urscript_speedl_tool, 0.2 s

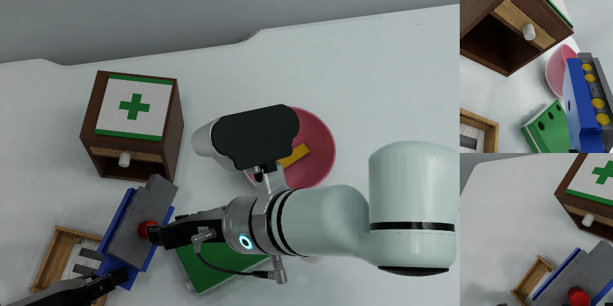R -68 617 198, -60 77 22, 76 47 45, 34. L -146 687 158, 76 45 47, 60 -77 -23, 19. Camera 806, 0 90 43, 100 0 0

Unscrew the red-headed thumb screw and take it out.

speedl(in_tool([0.002, 0.001, 0.067, 0.00, 0.00, 0.00]), a=5) # right
rq_move(116) # right
speedl(in_tool([0.000, 0.000, 0.000, 0.00, 0.00, 0.00]), a=5) # left
rq_move(255) # left
